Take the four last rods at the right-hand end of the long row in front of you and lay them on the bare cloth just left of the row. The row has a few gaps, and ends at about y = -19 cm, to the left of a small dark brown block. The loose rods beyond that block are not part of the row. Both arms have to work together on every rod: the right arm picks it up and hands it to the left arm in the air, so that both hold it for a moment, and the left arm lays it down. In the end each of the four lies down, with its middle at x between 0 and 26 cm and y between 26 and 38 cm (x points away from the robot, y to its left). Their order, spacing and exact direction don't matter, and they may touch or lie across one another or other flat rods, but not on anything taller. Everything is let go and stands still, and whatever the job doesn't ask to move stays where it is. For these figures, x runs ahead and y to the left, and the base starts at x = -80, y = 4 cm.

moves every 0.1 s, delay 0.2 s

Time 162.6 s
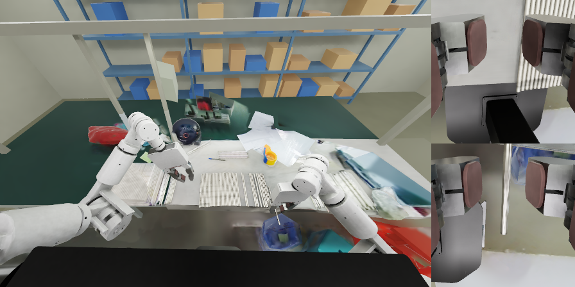C547 R588715325499600500600501503046e629643265 L462693362527596501596473503045e401630299 E500547

hold
L500500500500500500505
hold
hold
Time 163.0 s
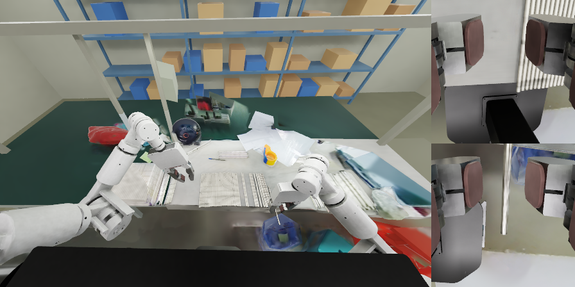C547 R588715325499600500600501503046e629643265 L462693362527596501596473503048e401630299 E500547

hold
L499500500500500500505
hold
hold
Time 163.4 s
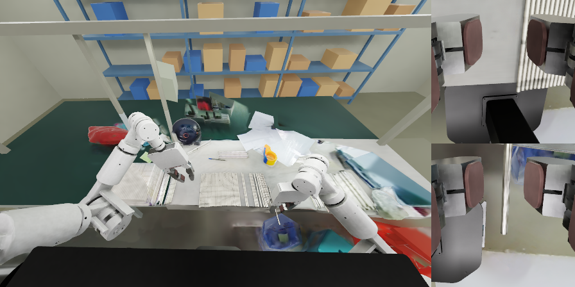C547 R588715325499600500600501503045e629643265 L462693362527596501596473503047e401630299 E500547

L500499500500500500506
hold
hold
L500500500500500500507
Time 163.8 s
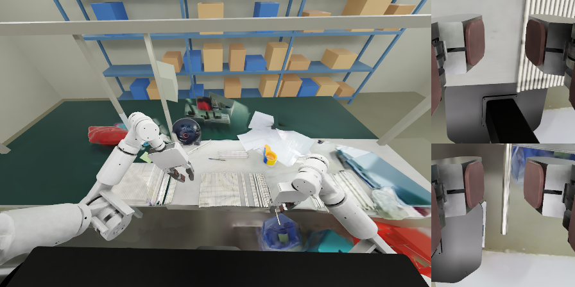C547 R588715325499600500600501503046e629643265 L462693362527596501596473503044e401630299 E500547

hold
hold
L500500500500500500507
hold
